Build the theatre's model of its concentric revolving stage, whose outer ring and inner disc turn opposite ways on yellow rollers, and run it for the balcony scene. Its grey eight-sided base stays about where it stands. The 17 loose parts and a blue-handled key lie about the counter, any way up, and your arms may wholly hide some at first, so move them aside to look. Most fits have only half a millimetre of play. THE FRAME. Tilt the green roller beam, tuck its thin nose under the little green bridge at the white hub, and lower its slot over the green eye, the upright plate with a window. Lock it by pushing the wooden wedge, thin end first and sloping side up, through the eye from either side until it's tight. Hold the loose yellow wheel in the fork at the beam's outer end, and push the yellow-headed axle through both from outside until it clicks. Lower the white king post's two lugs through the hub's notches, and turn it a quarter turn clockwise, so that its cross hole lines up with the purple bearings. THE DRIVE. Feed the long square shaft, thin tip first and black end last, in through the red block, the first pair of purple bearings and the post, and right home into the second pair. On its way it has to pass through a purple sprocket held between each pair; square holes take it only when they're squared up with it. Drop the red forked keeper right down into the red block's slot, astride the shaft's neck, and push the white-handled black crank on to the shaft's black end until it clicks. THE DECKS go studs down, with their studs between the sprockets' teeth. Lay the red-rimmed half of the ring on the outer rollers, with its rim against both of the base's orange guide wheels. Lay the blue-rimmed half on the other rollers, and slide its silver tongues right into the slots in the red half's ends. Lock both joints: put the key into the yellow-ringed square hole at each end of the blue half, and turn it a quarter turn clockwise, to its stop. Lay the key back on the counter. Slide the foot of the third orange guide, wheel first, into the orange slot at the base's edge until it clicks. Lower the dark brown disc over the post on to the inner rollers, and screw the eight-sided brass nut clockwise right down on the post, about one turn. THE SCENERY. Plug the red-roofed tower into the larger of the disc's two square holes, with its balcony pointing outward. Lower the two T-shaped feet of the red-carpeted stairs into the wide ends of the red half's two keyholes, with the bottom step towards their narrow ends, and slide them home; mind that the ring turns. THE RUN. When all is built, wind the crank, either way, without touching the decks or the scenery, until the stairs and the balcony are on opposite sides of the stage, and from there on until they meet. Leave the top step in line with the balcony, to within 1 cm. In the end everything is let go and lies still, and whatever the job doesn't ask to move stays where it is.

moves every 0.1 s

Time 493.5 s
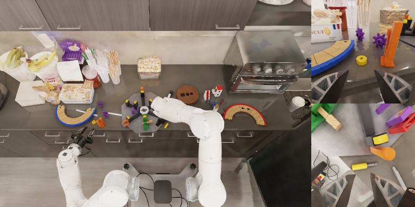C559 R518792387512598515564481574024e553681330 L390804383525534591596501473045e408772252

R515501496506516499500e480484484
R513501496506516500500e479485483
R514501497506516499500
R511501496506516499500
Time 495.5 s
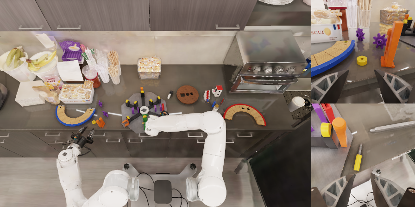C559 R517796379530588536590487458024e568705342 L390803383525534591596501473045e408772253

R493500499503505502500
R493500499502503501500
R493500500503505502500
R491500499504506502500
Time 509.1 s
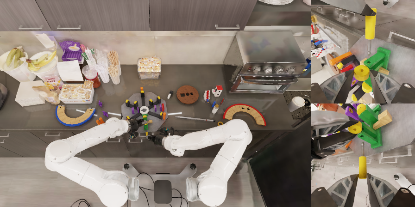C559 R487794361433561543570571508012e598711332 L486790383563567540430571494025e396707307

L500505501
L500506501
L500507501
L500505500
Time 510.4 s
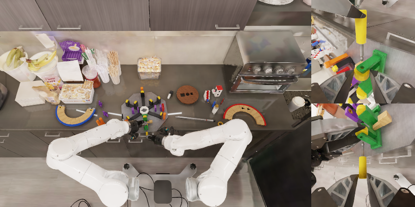C559 R487794362433561543570571508012e597711333 L486795383563566540429571494025e397708309

R497499506
R497499505
R498500505499500500490
R498500504
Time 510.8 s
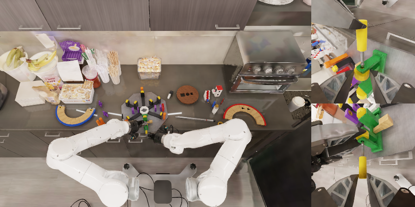C559 R486794364434561543570571508012e597710333 L487795383563566540430571494025e397708309

R499500505
R499500504
R499500504
R499500505
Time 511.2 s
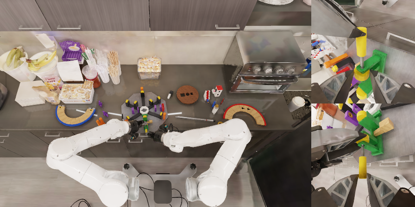C559 R486794366434561542570571508012e597710333 L487795383563566540430571494025e397708309

R498500505
R498500506
R499501506
R499501505
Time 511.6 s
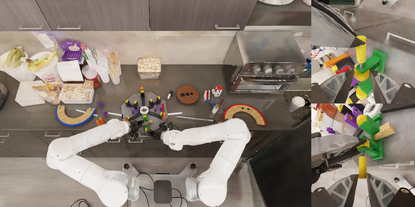C559 R486794369433561543570571508012e596711333 L486795383563567540429571494025e397708309

R499500504
R499500504
R499501504
R499501504
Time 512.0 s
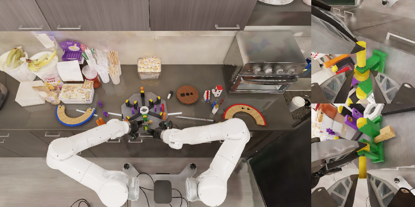C559 R485794371433561543570571508012e596711334 L486795383563567540429571494025e397708309

R499500504
R499500504
R499501504
R499500503
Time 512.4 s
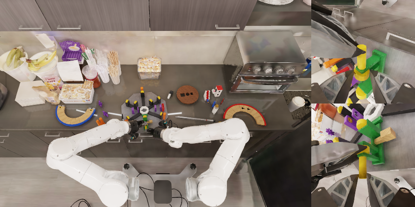C559 R485794372433562542570571508012e595711334 L486795383563567540429571494025e397708309

R500500500
hold
hold
hold
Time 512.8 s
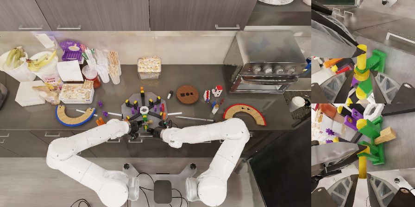C559 R485794372433562542570571507012e595711334 L486795383563567540429571494025e397708309

hold
R500500500500500500514 L500500500500500500514
R500500500500500500511 L500500500500500500506
R500500500500500500507
L501500498
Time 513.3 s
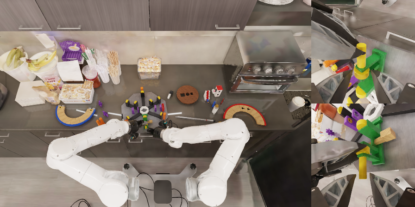C559 R485794372433561542570571507022e595711334 L486795384563567540429571494032e397708309

L501500498
hold
hold
hold
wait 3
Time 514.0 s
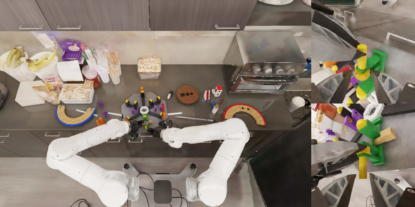C559 R485794372433561542570571507022e596710333 L486795383563567540429571494032e397708308

R510491495499500500526 L492488495500500500540
R521482489499500499526 L485476490500500500540
R529480497498504497514 L484477494498497498533
R532483506496506495500 L485484497496495497514
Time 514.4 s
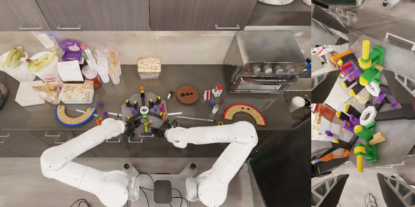C559 R494788370437565542573568503047e603707327 L481787381563567540431571490075e392710299

R527485509497506495500e521499480 L487490498496496497505
R528487511497507495500e520504483 L487493500495495496500
R529488511496507495500 L485496503494492496500
R531487514496508494500 L484497504494491496500
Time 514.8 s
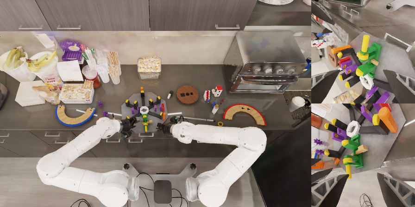C559 R506784373447573543579561492047e610706320 L475784381563566541436574479077e390713293

R532488516496509494500 L484497504493492495500
R532490516496509494500e512507489 L483497504493492494500
R531492515497508493500e511511491 L483497505493491495500
R530493515497508494500 L484497504493491495500
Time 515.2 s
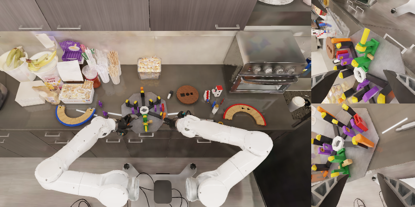C559 R520781379461581544583552478047e614707315 L469782382563566541446576463077e388717289

R531494514496509495500 L484497504493492495500
R532494515497509494500 L484498503493492495500
R533496515497508494500e506508495 L483497504493491495500
R533498514497508494500e507512496 L483497504493491495500
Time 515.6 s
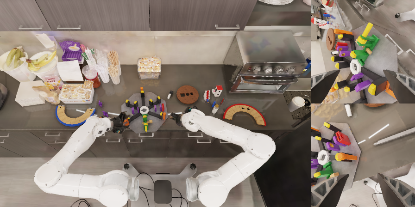C559 R534780385474586543584542466047e616707313 L462781383563565542457575449077e387720285

R532498514498508495500 L483497505493492495500
R531498514498507495500 L482496505493492495500
R533498515498508494500 L481496505493491495500
R533499514497508494500 L482495506494491495500
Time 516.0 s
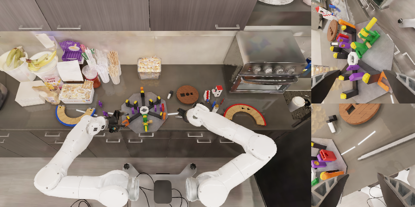C559 R547779390486590542583534455047e617709312 L456779385563565542469571437077e387723283

R532500513497508494500e502508501 L482495505494491495500
R533500514498508494500e502510502 L481495505493491494500
R531500514498508495500 L481495505493492494500
R532500514499509494500 L480495506494492495500
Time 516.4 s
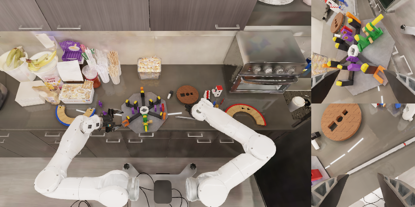C559 R561779395499592540579525444047e617710313 L448777386564564543483566427077e387726281

R533501513499508493500 L480495506493491495500
R532502513498508494500 L480496505493491495500
R532502514498509493500 L480495505494492495500
R533503514499509492500 L480495505493491495500
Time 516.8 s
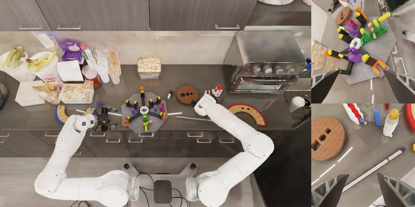C559 R575780401513592537574516434047e615710315 L441775388563564544497559419077e387726281

R532504513499509493500 L480495506493491495500
R533505512499509493500 L481495505493492494500
R533506513499509492500 L480496505493492494500
R532507512499509492500 L481496505493492495500
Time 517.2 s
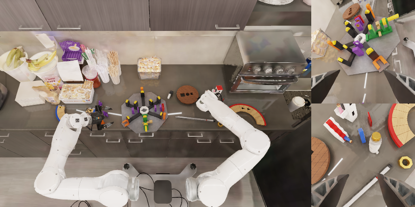C559 R589782406528590533566507425047e612709319 L433773390564563544511549414077e387726281

R531507512499509492500 L481496505493491495500
R532508513499509492500 L482496504493491495500
R532509513499509492500 L482496504493492495500
R518506507500506495500 L479495505492491494500
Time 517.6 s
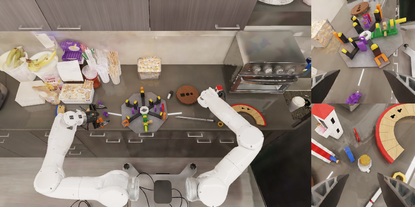C559 R601785411541587528556500417047e609710323 L426771391563562546526538411077e387724282

R505502502 L476496505490488493500
L476497505489488492500
L477497505490489492500
L477498505490489493500
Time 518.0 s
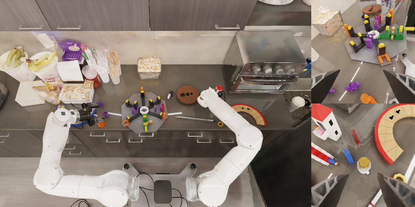C559 R602785411542586528555500417047e608710324 L417769394563562547544521413077e387721285

L480499503491491494500
L483499503493492495500
L489501501496495497500
L492501501496496498500
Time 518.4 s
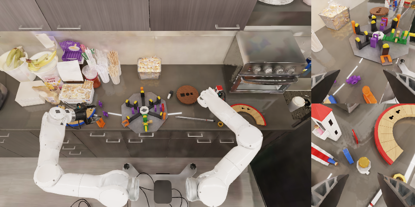C559 R602785411542586528555500417047e608710324 L412768395563561548553511416077e388718287

L492500501496496498500
L491500501496496498500
L492501501496496497500
L493501501496497498500
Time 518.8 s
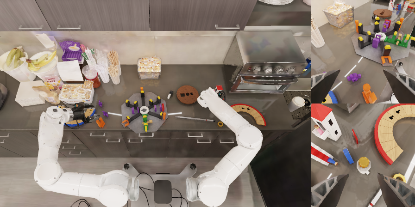C559 R602785411542586528555500417047e608710324 L409767395563561548558504418077e388717288

L492501501496497498500
L493500501497497498500
L496501500
hold
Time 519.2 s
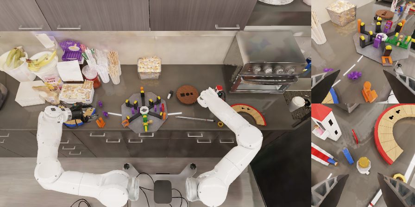C559 R602785411542586528555500417047e608711324 L407767396563561548560501420077e388716289

hold
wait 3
R504509502
R508517504
R509519502498499500500
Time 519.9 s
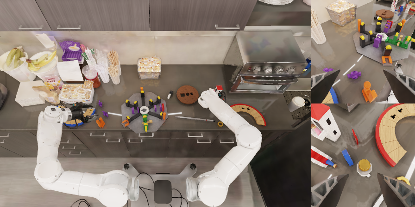C559 R604789412542586528556500417047e608712324 L407767396563561548560501420077e388716289

R507515502
R506512503
R504511502
R503509501
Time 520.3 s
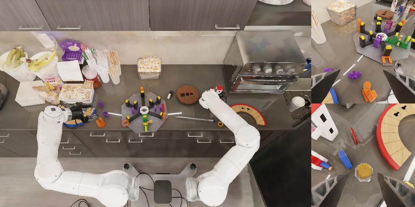C559 R606793414542587528556499417047e608714325 L407767396563561548560501420077e388716289

R503507501
R503506501
R503507501
R502508501
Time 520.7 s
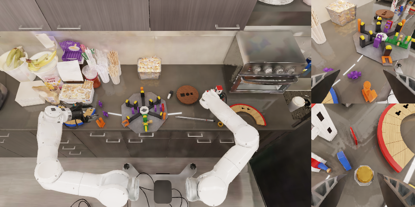C559 R607795414542587528556499417047e607715326 L407767396563561548560500420077e388716289

R502507500
R501504500
R501502499
hold
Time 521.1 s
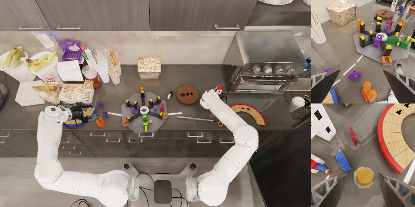C559 R608796415542587527556499417047e607715326 L407767396563561548560500420077e388716289

hold
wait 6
R500500500500500500460
R500500500500500500460
R500500500500500500468
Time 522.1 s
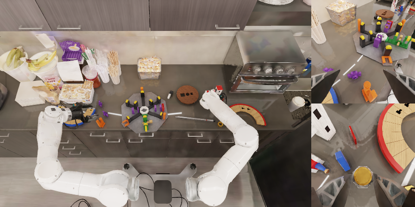C559 R608797414542587527556499417030e607715326 L407767396563561548560500420077e388716289

R500500500500500500471
R500500500500500500471
R500500500500500500471
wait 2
R499484500
R499469500
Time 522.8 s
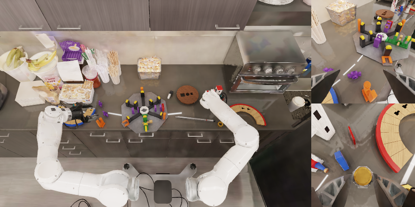C559 R608793414542587526556498417030e608714325 L407767396563561548560500420077e388716289

R490461503503496500490
R482463503505492500490
R472467502507488499490
R466469502508485498490
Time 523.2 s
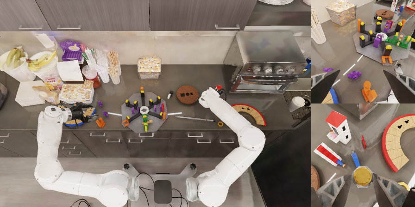C559 R600780414539584538567503426030e610709321 L407767396563561548560500420077e388716289

R463474502507484498490
R466478502506485498490
R475484502504489499490
R474486502504488499490
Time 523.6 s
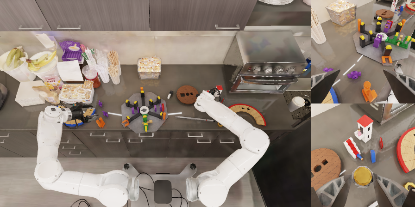C559 R587773415532580551581505441030e611706319 L407767396563561548560500420077e388716289

R469485502505486499490
R477488501504490500490
R477489501504490499490
R470489501504486498490e498491498
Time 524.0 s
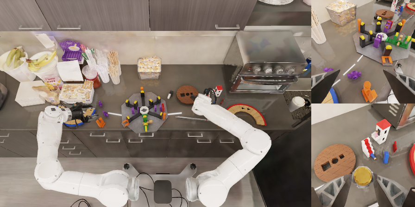C559 R576769415524576560590507456030e612705317 L407767396563561548560500420077e388716289

R475491501503489499490e498492499
R477492501503490499490
R469493501503487499490
R472493501502489499490
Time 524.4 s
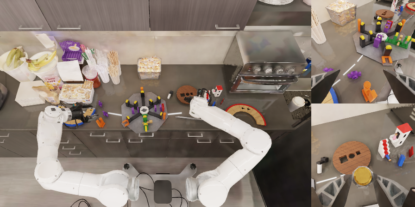C559 R565767416514574566596506472030e611703317 L407767396563561548560500420077e388716289

R471493502502489499490
R466493502503486499490
R469494501502488499490
R469496500501489499490
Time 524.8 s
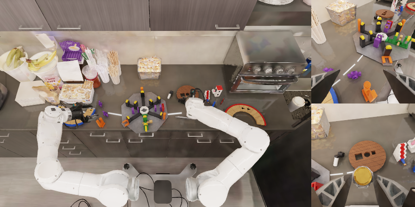C559 R553765416503573569599505489030e609702319 L407767396563561548560500420077e388716289

R464496501501487499490
R469497501501488499490
R470498502501489499490
R466498502501487499490
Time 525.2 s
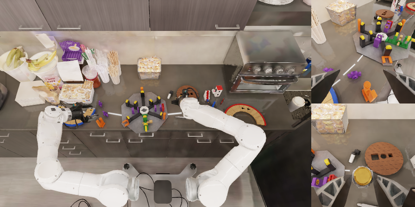C559 R540765416492572569600504508030e605701322 L407767396563561548560500420077e388716289

R468498501500488499490e487492508
R469499501500489498490e485491509
R466500502500487498490
R469501501500488498490
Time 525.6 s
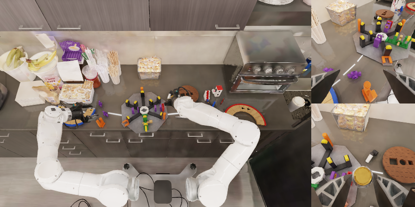C559 R526766416481573565597501526030e600699326 L407767396563561548560500420077e388716289

R470503501499489498490
R465504501498487498490
R469503502499489499490
R470504502499489499490
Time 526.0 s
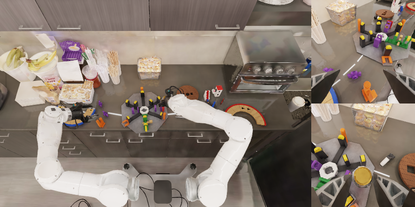C559 R514768416472576559591500542030e593699331 L407767396563561548560500420077e388716289

R467508501497487498490
R472506501498490498490
R472507502498490498490
R468511501497488497490
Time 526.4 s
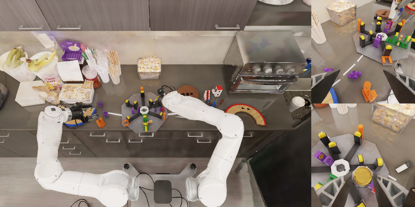C559 R502773416466579550582499557030e585700335 L407767396563561548560500420077e388716289

R473510501498490498490
R474512501498491498490
R472516502497490497490e469502510
R471517501497490497490e466502509
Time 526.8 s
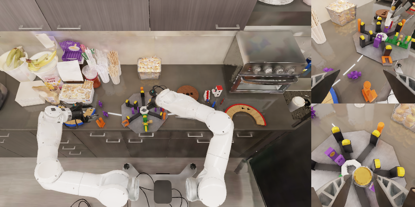C559 R491779416462583541572499569030e575702340 L407767396563561548560500420077e388716289

R483511502498494498490
R487510501498496498490
R487510502499496498490
R485510500499495499490
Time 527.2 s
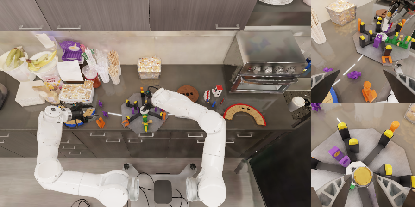C559 R485784416461585536567499574030e567704342 L407767396563561548560500420077e388716289

R489508501499496499490e481497501
R492506501499497499490e482495500
R494503502
R494502502500498499490
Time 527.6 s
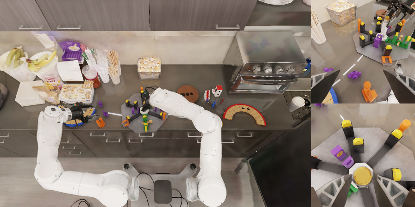C559 R482787416461586532564500577030e562704342 L407767396563561548560500420077e388716289

R493503502
R494503502500498499490
R494504501e487497499
R495502501e488495498
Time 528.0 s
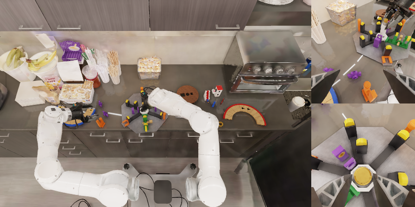C559 R480789415461587531562500578030e558704343 L407767396563561548560500420077e388716289

R498499501
R499497502
R499497502
R499497501
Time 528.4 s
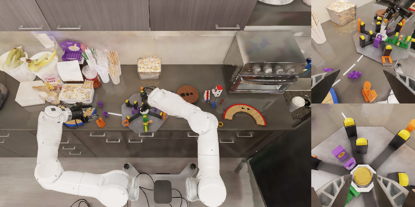C559 R480789416461587531562500579030e557704342 L407767396563561548560500420077e388716289

R499497501
R499498501
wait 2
R500502500499499500490
R501505499
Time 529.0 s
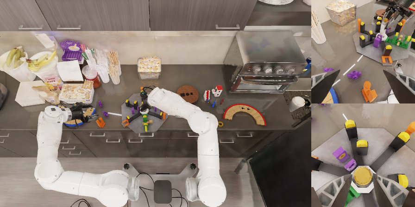C559 R479788416461587531561500579030e557703342 L407767396563561548560500420077e388716289

R502506500
R501505499
R501505500e494498499
R501507500e494498499
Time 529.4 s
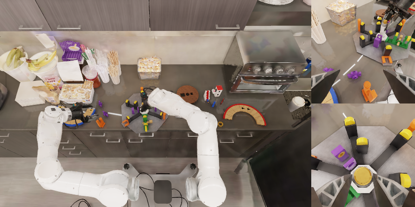C559 R479790416460587530561501579030e556704342 L407767396563561548560500420077e388716289

R501506500
R500507499
R500500500
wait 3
R501502499
R503503498
